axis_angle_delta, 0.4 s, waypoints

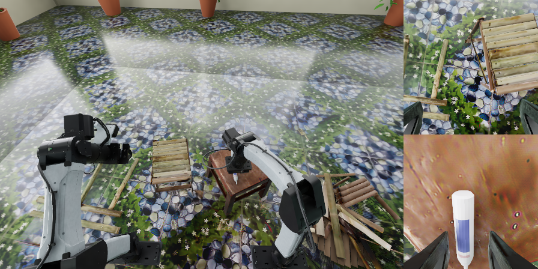R 312 -132 273, 5 -2 -100, 8 -100 2, 40. L 276 332 464, 50 0 -87, 1 -100 1, 98. Camera -50 -5 1002, 62 4 -79, 3 -100 -2

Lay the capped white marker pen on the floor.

right position: 0.4 0.3 -1.3; rotation: 0.62 -0.78 -0.09 1.3; gripper: 4.0
left position: 0.0 0.0 0.0
